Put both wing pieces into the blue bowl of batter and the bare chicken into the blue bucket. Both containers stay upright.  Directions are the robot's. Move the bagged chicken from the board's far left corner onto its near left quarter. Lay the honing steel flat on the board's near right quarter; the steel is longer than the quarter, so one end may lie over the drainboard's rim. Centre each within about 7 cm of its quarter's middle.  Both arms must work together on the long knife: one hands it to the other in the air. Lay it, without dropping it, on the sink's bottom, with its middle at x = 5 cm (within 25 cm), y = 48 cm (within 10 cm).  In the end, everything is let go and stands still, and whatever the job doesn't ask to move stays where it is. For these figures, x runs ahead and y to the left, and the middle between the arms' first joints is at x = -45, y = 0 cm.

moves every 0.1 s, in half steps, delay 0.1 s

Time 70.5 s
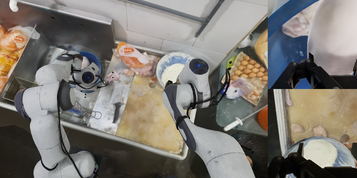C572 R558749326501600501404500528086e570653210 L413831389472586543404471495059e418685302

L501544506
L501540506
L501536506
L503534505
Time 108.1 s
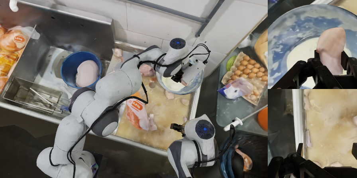C572 R566767280503600508404500528087e571658164 L574777356529595488427513433040e464686291

L517590533
L519576531
L516564529505504497490
L514554528505504497490
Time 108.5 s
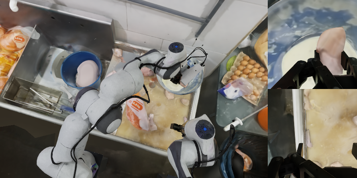C572 R566767280503600508404500528087e571658164 L575788357529595487428513432040e467692294

L514546528505504497490
L512542526505504497490
L512540526505504497490
L510540527505504497490
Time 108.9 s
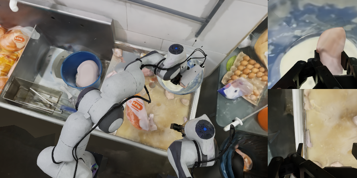C572 R566767280503600508404500528087e571658164 L576792357529595488428513432040e468694295

L510540527505504497490
L509538525505504497490
L509534525505506497490
L509530523505506497490
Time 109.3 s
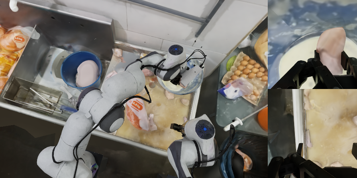C572 R566767280503600508404500528087e571658164 L576794358529595488428513431040e469695295

L509526523505506497490
L507524523505504497490
L507524523505504497490
L507524523505504497490
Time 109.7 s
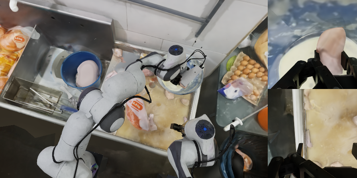C572 R566767280503600508404500528087e571658164 L577795358529595488428513432040e469696295

L506522519503504497522
L505518513502504498522
L504510507500502500522
L503500503500500500517
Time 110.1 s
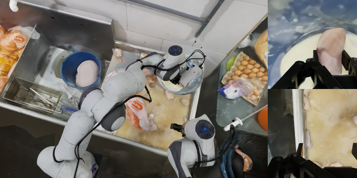C572 R566767280503600508404500528087e571658164 L577798361529595489427515433051e470699297

L502494498500500500505
L501492494
L498494492
L496496493
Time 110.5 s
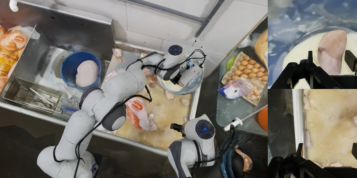C572 R566767280503600508404500528087e571658164 L578798361530595490427516434062e470700297

L495498495
L493498495
L493498495
L493498495
L493498495
L493498495
L493498495
L493498495
L493498497
L495498497
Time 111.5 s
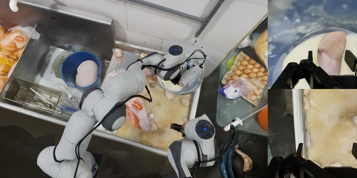C572 R566767280503600508404500528087e571658164 L578798361530595489427516434062e470700297

L495498497
L496498499
L496498499
hold
hold
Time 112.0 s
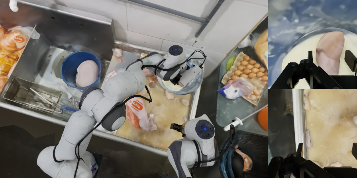C572 R566767280503600508404500528087e571658164 L577798361529595489427515434062e470699297

hold
hold
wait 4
R529504504502506500494 L495472503
R559508510504512499494 L485444507
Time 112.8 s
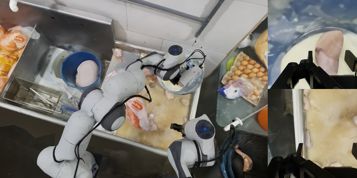C572 R566767280502600508404500528087e571658164 L577798361529595489427515434062e469698296

R587512514503518497494 L475418509
R579512514505516495500 L477428505
R590516518504516491494 L474424502
R594520521504516489494 L475426497
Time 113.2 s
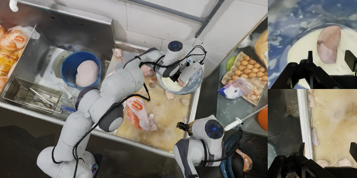C572 R575767281501600509407498536082e570657164 L574787363529595491427516434062e467693295

R607524522504518489495 L474420495
R588522520504514491500 L480440494
R592522521504514491494 L479446496496500499500
R597520522504514489494 L477454497496496499500
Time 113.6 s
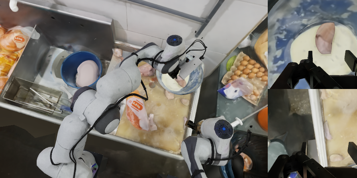C572 R585769282503599510410498543076e569656167 L571778364528596492427515433062e464688293

R609520524504516489494 L473454498494494501500
R590516520502514489500 L479466498496494501500
R592518519502514489494 L471468500497490503506
R594518521502514489494 L465472501497484505506
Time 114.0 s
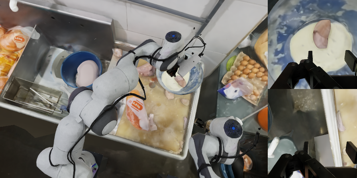C572 R597771285505599512414499551070e569655173 L567771365527596492429514431062e462684291

R607520522502518489494 L456474503496480509506
R588518518502514491500 L464480502497484507500
R592520519502514491494 L460484502498482509506
R594520521502516489494 L456488503498478511505
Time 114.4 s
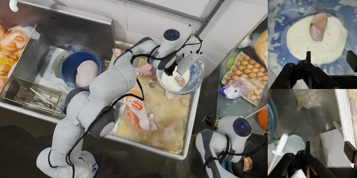C572 R607772286507599512418499558064e569653179 L562768366524597494435511425068e461681290

R607522520502518489494 L450492505499474515505
R587518516502514489500 L462494502501480512500
R590520518502516489494 L460494502501480512505
R594520519502516489494 L458496503501478514505
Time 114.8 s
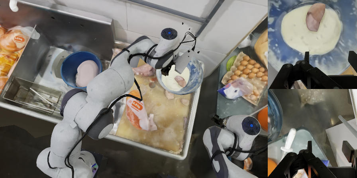C572 R620774289510599513424499564058e572652187 L554768367519598495444506417073e459678287

R605520521502520489494 L450498507502474518505
R585518517502516491500 L460498506503480514500
R589520516502518491494 L459498507505480513505
R592522517502518491494 L452500506503478516505
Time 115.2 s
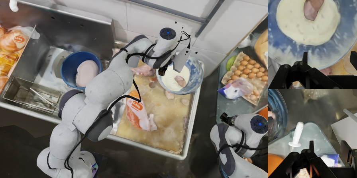C572 R630775290512598513428500570052e574652193 L548768368513599496454503411078e458677286

R602522519502522491494 L442500508504474518505
R583520517502518491500 L456498505503480514500
R586522519502518491494 L454500506503482512505
R590522520502520491494 L450502505502480510505
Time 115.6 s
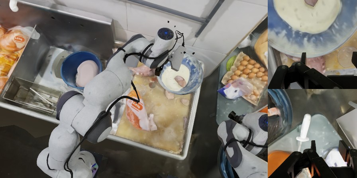C572 R643777292515598513435500576046e579652201 L540768369507600498466500406083e457674284

R601522521503522493494 L442504506503478512505
R581520517503518493500 L454502506504484509500
R584526521503518495494 L454504504504484507500
R585532525505520495494 L451506502504484507500
